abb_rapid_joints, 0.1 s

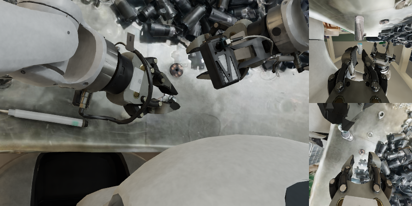R joints 49 -61 -70 -121 -25 -25 -6, 265 -93 73, -18 52 -83, 94 34 1, 41. L joints 1 -42 28 -121 -141 22 -2, 202 -29 94, -24 -84 -48, 96 -27 0, 10. Camera 133 214 715, 9 -33 -94, -4 -94 33
T_ROB_R: MoveAbsJ [48.9,-61.0,-70.3,-121.5,-25.4,-25.3,-5.8], vmax, fine, tool0;
T_ROB_R: g_MoveTo 40.6;
T_ROB_L: MoveAbsJ [0.6,-42.0,28.0,-121.1,-141.0,21.8,-1.6], vmax, fine, tool0;
T_ROB_L: g_MoveTo 9.8;

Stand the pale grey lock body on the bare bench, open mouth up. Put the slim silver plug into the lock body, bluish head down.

T_ROB_R: MoveAbsJ [49.8,-63.2,-69.3,-120.7,-23.8,-26.7,-4.2], vmax, fine, tool0;
T_ROB_R: g_MoveTo 39.8;
T_ROB_L: MoveAbsJ [0.7,-42.6,27.9,-120.9,-141.1,21.7,-1.5], vmax, fine, tool0;
T_ROB_L: g_MoveTo 0.2;
